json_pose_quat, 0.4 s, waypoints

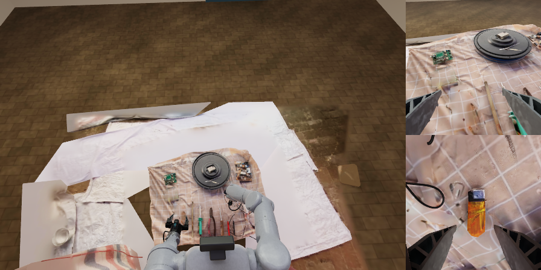R 376 -186 46, 11 -9 -99, 48 87 -3, 49. L 238 196 196, 78 -12 -62, -15 -99 0, 83. Camera 58 39 1578, 49 -1 -87, -4 -100 -1
{"right": {"position": [0.376, -0.186, 0.046], "rotation": [0.064, 0.248, 0.966, -0.032], "gripper": 0.049}, "left": {"position": [0.238, 0.196, 0.196], "rotation": [0.033, 0.897, -0.067, 0.436], "gripper": 0.083}}

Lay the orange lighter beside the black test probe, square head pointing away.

{"right": {"position": [0.376, -0.185, 0.018], "rotation": [0.062, 0.249, 0.966, -0.029], "gripper": 0.051}}
